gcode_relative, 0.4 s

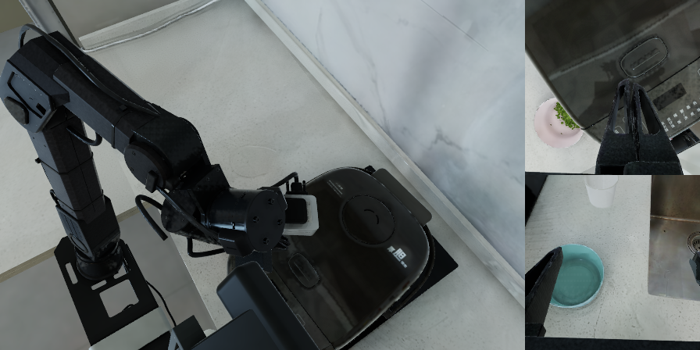R 133 -326 188, 91 3 -41, 4 -100 2, 101. L 250 91 286, 50 -32 -80, -54 -84 -1, 0. Camera 147 -5 768, 26 38 -89, 82 -57 0

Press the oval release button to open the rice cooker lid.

T2 G91 G1 X5.2 Y-6.2 Z-6.6 A0.1 B0.6 C0.4 S0.0
